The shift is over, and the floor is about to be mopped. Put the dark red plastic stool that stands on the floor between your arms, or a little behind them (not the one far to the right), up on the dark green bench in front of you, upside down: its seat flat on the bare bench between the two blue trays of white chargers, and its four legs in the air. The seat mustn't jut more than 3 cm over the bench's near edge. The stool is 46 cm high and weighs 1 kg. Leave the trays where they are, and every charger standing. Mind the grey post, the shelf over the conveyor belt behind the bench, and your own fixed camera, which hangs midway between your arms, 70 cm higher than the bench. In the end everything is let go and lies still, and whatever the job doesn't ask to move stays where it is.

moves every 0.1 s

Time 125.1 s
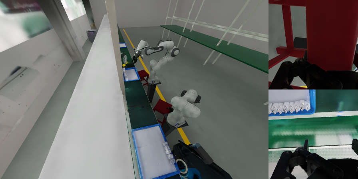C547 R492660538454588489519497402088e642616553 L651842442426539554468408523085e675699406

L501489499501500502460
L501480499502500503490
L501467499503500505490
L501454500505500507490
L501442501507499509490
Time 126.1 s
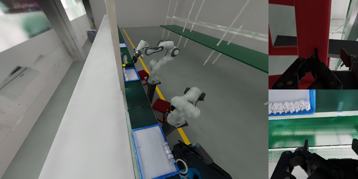C547 R492660538454588489519497402088e642616553 L654819442423526559479403515046e680686406

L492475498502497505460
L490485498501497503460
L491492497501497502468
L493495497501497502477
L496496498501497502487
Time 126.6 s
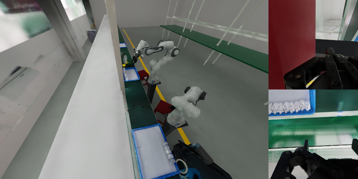C547 R492660538454588489519497402088e642616553 L652815442423523559482403514001e680682407

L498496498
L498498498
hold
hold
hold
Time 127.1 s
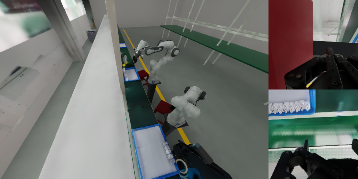C547 R492660538454588489519497402088e642616553 L651814441421521558483402512000e680682408

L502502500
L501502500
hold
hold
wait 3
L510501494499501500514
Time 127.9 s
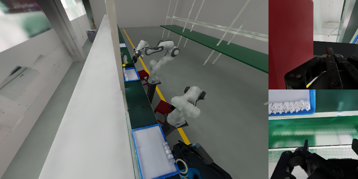C547 R492660538454588489519497402088e642616553 L652814441421522557482402512001e680683408

L520501489498501499512
L537500479498500498532
L550499472498500497522
L559500468498501497540
L563502466497501496540e513510481
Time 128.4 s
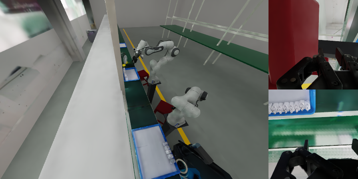C547 R492660538454588489519497402088e642616553 L666814432421527555478404515035e682683404

L555519470497501496540e509524481
L545536475496500495537
L525553487496499495535
L511564495497499496525
L503561500497499496519
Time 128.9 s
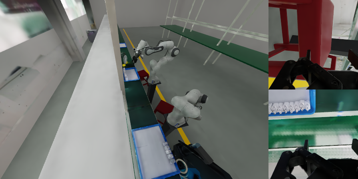C547 R492660538454588489519497402088e642616553 L679825423422534552472406520081e684693399

L502554504498500496510
L505536507499502497500
L508522509500503497500
L510512510500504498500
L511507509500505498500
